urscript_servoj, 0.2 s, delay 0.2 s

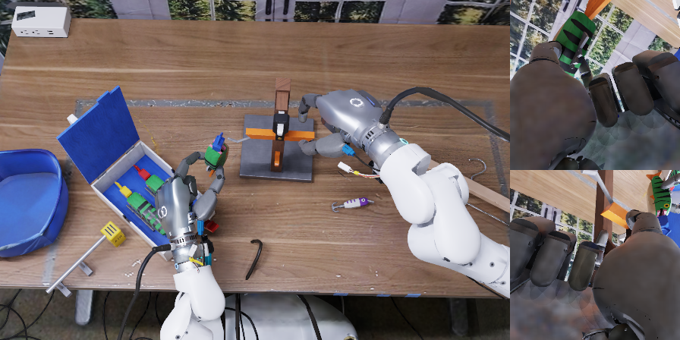R joints -25 -55 -32 -148 -24 -47 41, 508 -44 330, 15 32 -94, -99 7 -13, 32, tips -73 -141 227, -72 -183 228, -35 -148 128, -15 -150 123, 1 -156 118. L joints 76 16 21 -110 30 6 44, 519 132 172, 78 -54 -30, 60 78 16, 27, tips -57 152 220, -57 188 220, -27 155 120, -5 155 118, 13 161 109. Camera 53 51 1195, 40 -1 -92, -1 -100 0
servoj([-0.4417, -0.9577, -0.5620, -2.5816, -0.4148, -0.8288, 0.7088]) # right
rq_move(169) # right
set_thumb([-0.073, -0.141, 0.227]) # right
set_index([-0.072, -0.183, 0.228]) # right
set_middle([-0.035, -0.148, 0.128]) # right
set_ring([-0.015, -0.150, 0.123]) # right
set_little([0.001, -0.156, 0.118]) # right
servoj([1.3289, 0.2736, 0.3664, -1.9277, 0.5237, 0.1133, 0.7634]) # left
rq_move(182) # left
set_thumb([-0.057, 0.152, 0.220]) # left
set_index([-0.057, 0.188, 0.220]) # left
set_middle([-0.027, 0.155, 0.120]) # left
set_ring([-0.005, 0.155, 0.118]) # left
set_little([0.013, 0.161, 0.109]) # left

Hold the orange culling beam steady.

servoj([-0.4645, -0.9491, -0.5847, -2.5599, -0.4265, -0.8085, 0.6761]) # right
rq_move(172) # right
rq_move(255) # left
